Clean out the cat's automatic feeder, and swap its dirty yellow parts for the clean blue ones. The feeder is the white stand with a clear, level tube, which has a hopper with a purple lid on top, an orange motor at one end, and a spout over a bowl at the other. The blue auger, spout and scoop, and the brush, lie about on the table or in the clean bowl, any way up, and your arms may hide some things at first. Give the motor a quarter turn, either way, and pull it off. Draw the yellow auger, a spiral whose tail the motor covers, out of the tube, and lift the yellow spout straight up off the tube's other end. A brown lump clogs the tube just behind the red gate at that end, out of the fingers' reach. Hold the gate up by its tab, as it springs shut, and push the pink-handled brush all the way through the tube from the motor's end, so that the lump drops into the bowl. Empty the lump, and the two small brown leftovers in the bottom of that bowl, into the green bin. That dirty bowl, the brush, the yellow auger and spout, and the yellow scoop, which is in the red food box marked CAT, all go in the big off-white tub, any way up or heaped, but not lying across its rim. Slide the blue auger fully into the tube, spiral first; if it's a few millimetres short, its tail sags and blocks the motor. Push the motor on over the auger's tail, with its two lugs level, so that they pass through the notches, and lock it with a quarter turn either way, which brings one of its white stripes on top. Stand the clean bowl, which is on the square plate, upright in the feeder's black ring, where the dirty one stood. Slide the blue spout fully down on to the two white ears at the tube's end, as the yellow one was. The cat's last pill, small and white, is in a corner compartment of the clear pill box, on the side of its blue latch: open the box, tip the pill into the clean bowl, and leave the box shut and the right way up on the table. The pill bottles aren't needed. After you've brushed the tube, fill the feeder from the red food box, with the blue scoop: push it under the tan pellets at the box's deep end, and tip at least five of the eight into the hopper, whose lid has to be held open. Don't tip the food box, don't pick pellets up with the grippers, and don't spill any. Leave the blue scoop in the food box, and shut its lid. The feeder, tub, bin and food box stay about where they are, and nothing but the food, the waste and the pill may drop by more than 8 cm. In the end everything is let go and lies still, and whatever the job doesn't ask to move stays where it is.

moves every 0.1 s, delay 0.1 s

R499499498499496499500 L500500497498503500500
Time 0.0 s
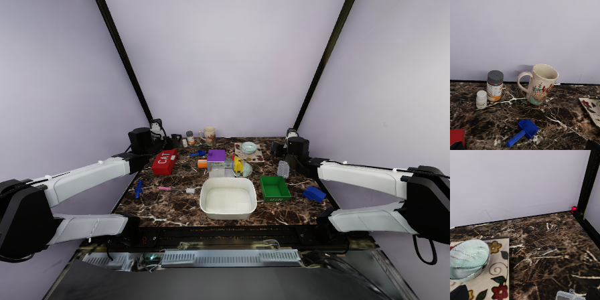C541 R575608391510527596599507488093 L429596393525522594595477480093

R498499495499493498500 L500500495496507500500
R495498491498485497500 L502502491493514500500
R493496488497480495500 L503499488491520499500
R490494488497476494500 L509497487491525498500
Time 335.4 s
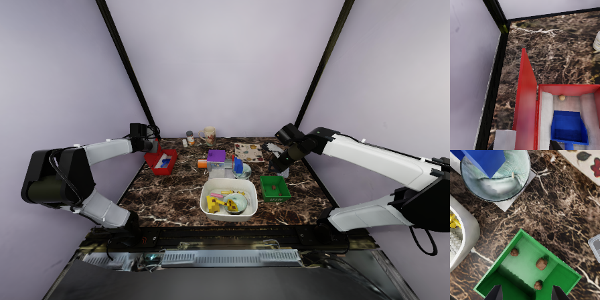C541 R554616355475592531578501562040 L391622402475564573595530507037

L525503496500506524500
L523506497500504524500
L522508499501501524500
L520513501501499523500
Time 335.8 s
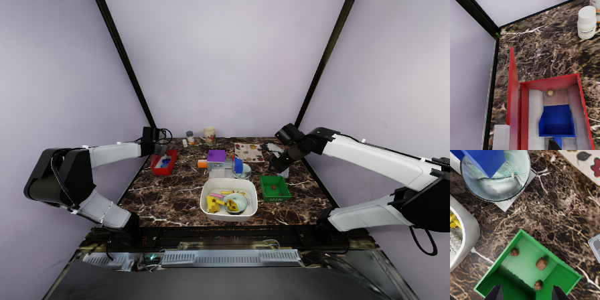C541 R554616355475592531578501562040 L400624401470560574589545500037

L518519501500498523500
L515524500500497523500
L512524500501496524500
L509524500501496524500
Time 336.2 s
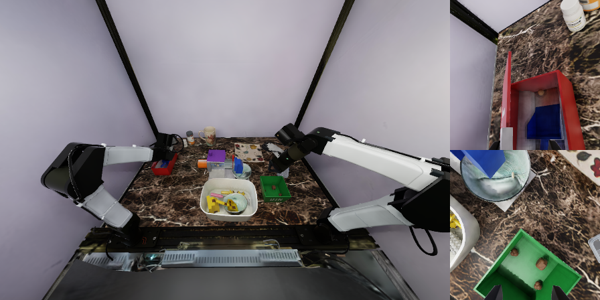C541 R554616355475592531578501562040 L407632402461554575580561498037

L507525500502496524500
L503524500502496522500
L501524499503496521500
L498521499502496517500
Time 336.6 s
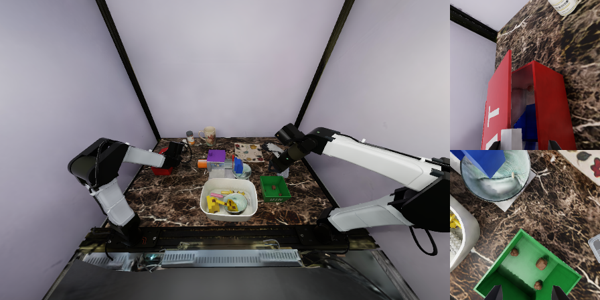C541 R554616355475592531578501562040 L410642402452546574567574497037

L497519499503496513500
L497509499503497509500
L497501499502497507500
L500496495500498506500
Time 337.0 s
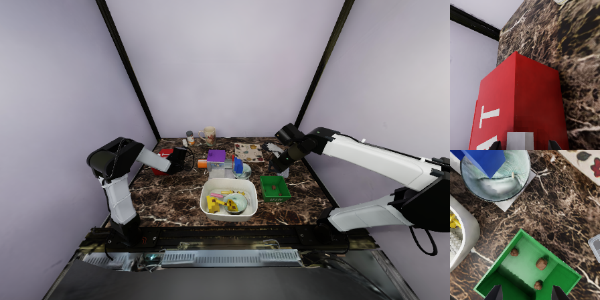C541 R554616355475592531578501562040 L410646403448540575562579501037

L502490492498498506500
L507486484498498505500
L511482478498498505500
L509481480499498504500
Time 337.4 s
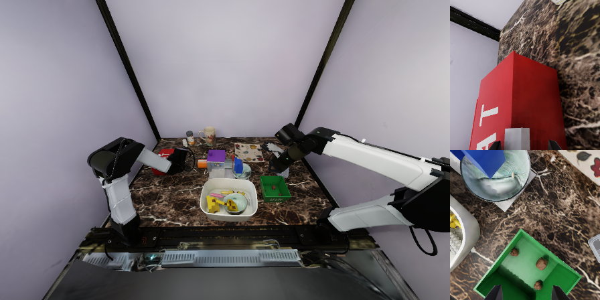C541 R554616355475592531578501562040 L412645401448541575561580499037

L507476478500497504500
L504475476499496504500
L504474476498495505500
L504473478499496505500
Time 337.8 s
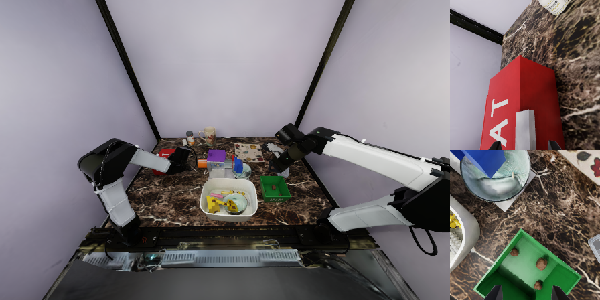C541 R554616355475592531578501562040 L416639396449540576561579499037

L500480484499496505500
L497484491500496505500
L496486495500496504500
L497486497501496504500
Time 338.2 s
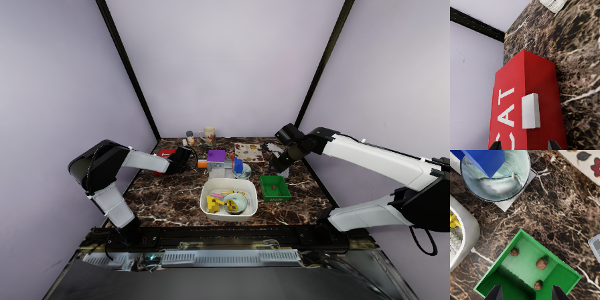C541 R554616355475592531578501562040 L417638393448541575560580498037

L498485498502496503500
L499484499502497503500
L499483500503497503500
L500483500503497503500
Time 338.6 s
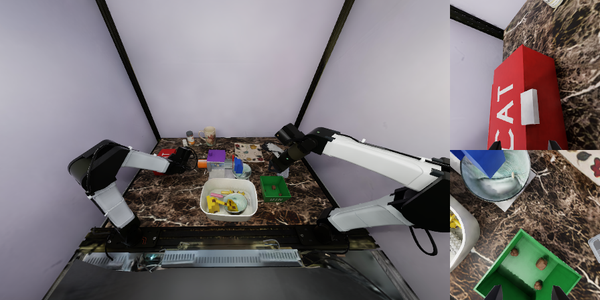C541 R554616355475592531578501562040 L417638393448542574560580497037

L500483500503497503500
L500483500503497503500
L500483500503497503500
L500483500503497503500
L500483500503497503500
L500484500503497503500
L499489499502498502500
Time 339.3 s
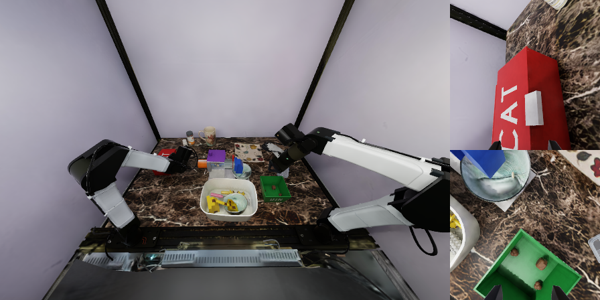C541 R554616355475592531578501562040 L417635393446540574559581499037

L498495499
L498499498
L498500499
hold
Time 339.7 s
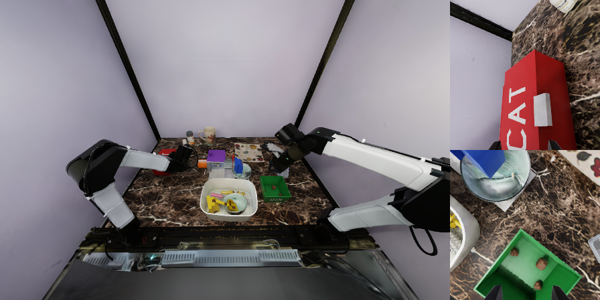C541 R554616355475592531578501562040 L417634393445539574558582501037

hold
hold
hold
hold
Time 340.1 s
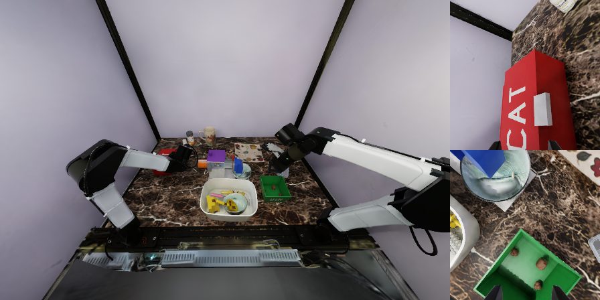C541 R554616355475592531578501562040 L417634393445539574558582501037

hold
hold
hold
hold
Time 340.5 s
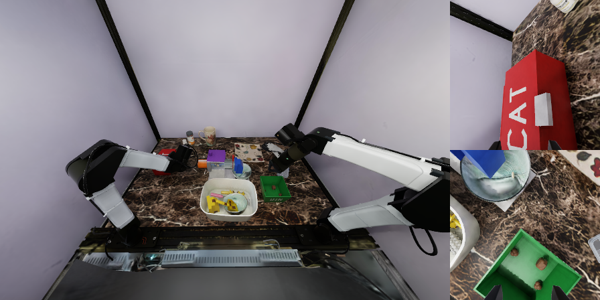C541 R554616355475592531578501562040 L417634393445538574558581501037

hold
hold
hold
hold
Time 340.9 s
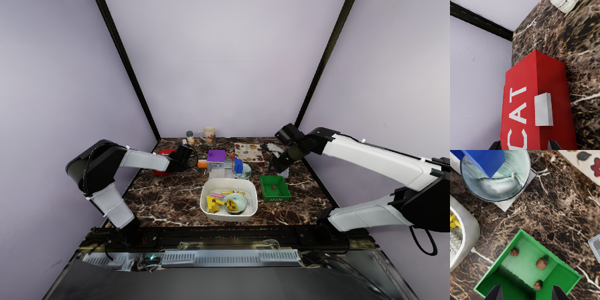C541 R554616355475592531578501562040 L417634393445538574558581501037

done
